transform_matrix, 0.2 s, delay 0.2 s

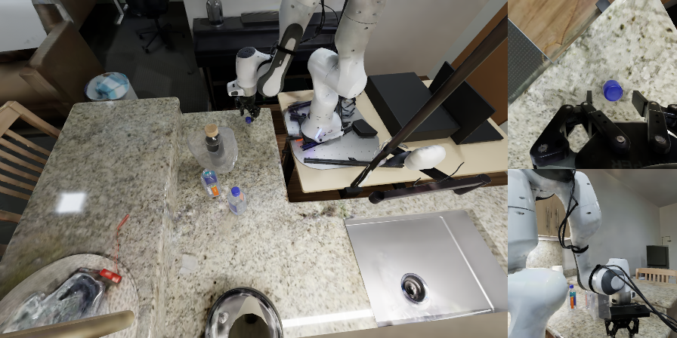R -83 -345 33, -1 0 -100, 68 73 -1, 64. Camera 683 -424 823, -49 8 -87, 13 99 1
matrix: -0.729 0.685 -0.011 -0.083 0.685 0.729 -0.004 -0.345 0.005 -0.011 -1.000 0.033; gripper: 0.064

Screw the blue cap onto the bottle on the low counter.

matrix: -0.718 0.696 -0.006 -0.085 0.696 0.718 0.000 -0.342 0.004 -0.005 -1.000 0.019
